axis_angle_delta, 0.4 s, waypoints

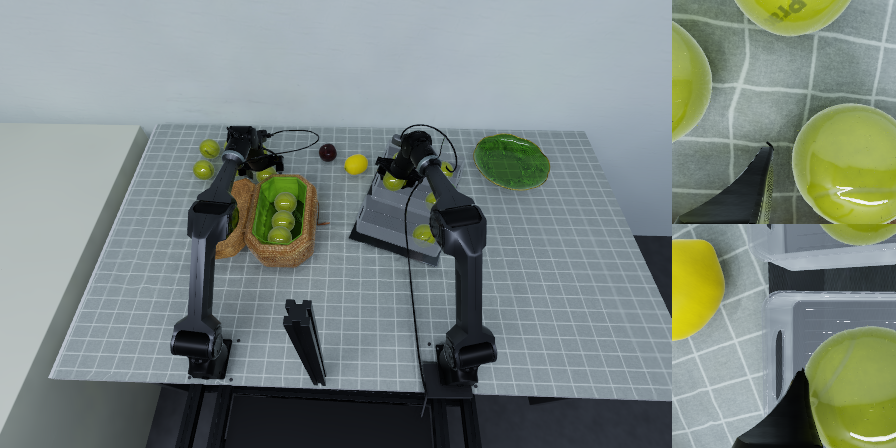R 514 -169 78, 23 10 -97, -34 -92 -18, 62. L 560 240 43, 23 -8 -97, 9 -99 10, 91. Camera -166 -21 934, 52 2 -86, 3 -100 -1

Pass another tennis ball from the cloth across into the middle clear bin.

right position: 0.2 0.4 -2.5; rotation: 0.94 0.33 -0.03 0.8; gripper: 3.5
left position: 0.3 -0.3 -1.8; rotation: -0.33 -0.84 -0.43 0.1; gripper: 9.2
